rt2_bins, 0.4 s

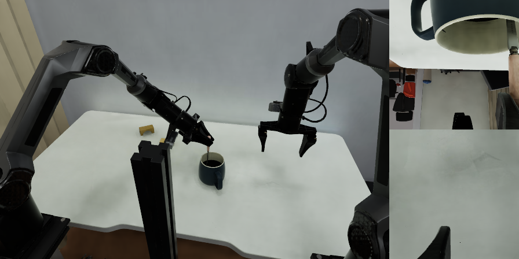R 357 -228 166, -4 -1 -100, -5 -100 1, 99. L 389 -12 142, -4 -80 -61, 100 -2 -3, 11. Camera -228 -75 622, 81 14 -57, 17 -98 0

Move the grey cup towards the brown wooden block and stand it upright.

0 128 128 128 128 128 128 0 117 104 123 174 116 127 243
